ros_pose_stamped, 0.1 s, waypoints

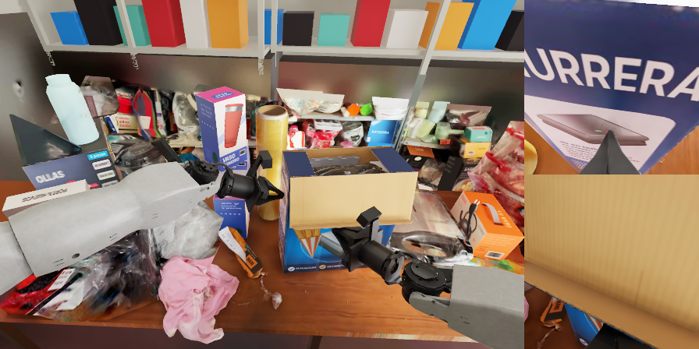R 595 -118 226, 82 54 -19, 55 -83 -2, 0. L 675 18 273, 22 -87 -43, -97 -25 0, 0. Base. Camera 153 59 711, 82 1 -58, 1 -100 0
right_pose: {position: {x: 0.5948, y: -0.1184, z: 0.2263}, orientation: {x: -0.741, y: -0.217, z: -0.606, w: 0.189}}
right_gripper: {position: 0.0000}
left_pose: {position: {x: 0.6754, y: 0.0178, z: 0.2733}, orientation: {x: 0.669, y: -0.518, z: 0.420, w: 0.327}}
left_gripper: {position: 0.0000}
base: {forward: 0.0000, left: 0.0000, turn_left: 0.000}

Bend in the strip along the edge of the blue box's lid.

right_pose: {position: {x: 0.5971, y: -0.1187, z: 0.2296}, orientation: {x: -0.702, y: -0.207, z: -0.652, w: 0.201}}
left_pose: {position: {x: 0.6741, y: 0.0160, z: 0.2743}, orientation: {x: 0.669, y: -0.523, z: 0.416, w: 0.325}}
base: {forward: 0.0000, left: 0.0000, turn_left: 0.001}
